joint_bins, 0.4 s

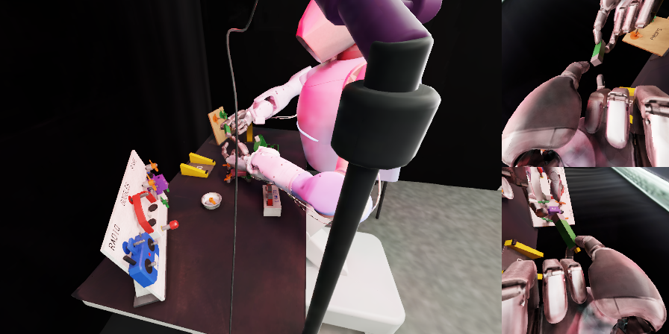R joints 60 -57 13 108 -10 -23 -3, 476 -62 214, 26 97 2, -64 16 76, 13, tips -47 -79 195, -45 -100 196, -28 -75 101, -8 -76 93, 11 -84 84. L joints 31 -42 29 104 -4 -23 14, 444 20 181, 43 -80 41, 55 -12 -83, 28, tips -48 77 195, -46 112 194, -28 79 96, -7 80 91, 13 87 82. Camera 236 816 597, 12 -82 -55, -99 -15 0

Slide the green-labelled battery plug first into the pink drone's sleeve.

128 128 128 128 128 128 128 16 128 128 128 128 128 128 128 128 128 128 128 128 128 128 128 129 133 127 127 124 121 131 78 128 128 128 128 128 128 128 128 128 128 128 128 128 128 128
